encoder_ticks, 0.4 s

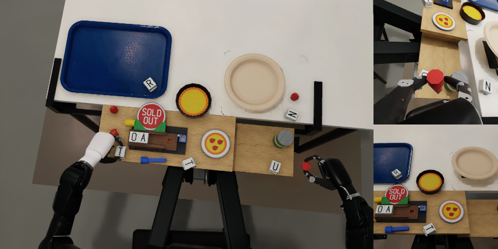R joints 1 -51 -8 -12 -1 0 29, 371 -328 119, 18 71 -68, 96 2 27, 24, tips 0 100 182, 1 140 180, -8 100 123, -30 101 120, -51 110 120. L joints -6 44 1 -12 35 -8 -42, 371 316 32, -3 -51 -86, 100 -6 0, 35, tips 12 103 185, 12 154 185, 14 106 127, 37 110 123, 59 116 121. Camera 226 54 1233, 22 2 -98, 9 -100 0
2059,1471,1956,1916,2032,2047,2381,24,0,100,182,1,140,180,-8,100,123,-30,101,120,-51,110,120,1978,2547,2055,1912,2451,1962,1575,35,12,103,185,12,154,185,14,106,127,37,110,123,59,116,121

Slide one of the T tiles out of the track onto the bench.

2059,1471,1956,1916,2032,2047,2381,9,0,99,182,1,141,180,-8,100,123,-30,101,120,-51,110,120,1984,2558,2035,1924,2453,1963,1608,25,12,103,186,12,154,185,14,106,127,37,110,123,59,116,121
